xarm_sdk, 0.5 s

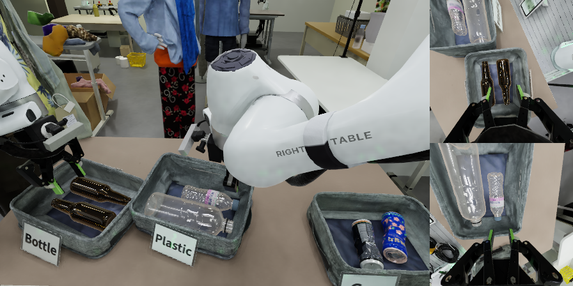R 415 -56 143, 26 -8 -96, 92 -27 28, 42. L 395 352 145, -12 -32 -94, -94 35 0, 62. Camera -46 7 580, 82 -1 -57, 0 -100 2
right.set_servo_cartesian([415.2, -56.1, 143.3, 164.0, 0.3, 73.7])
right.set_gripper_position(407)
left.set_servo_cartesian([395.4, 352.1, 144.8, 179.8, -20.1, -110.2])
left.set_gripper_position(597)

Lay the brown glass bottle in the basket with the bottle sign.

finish()
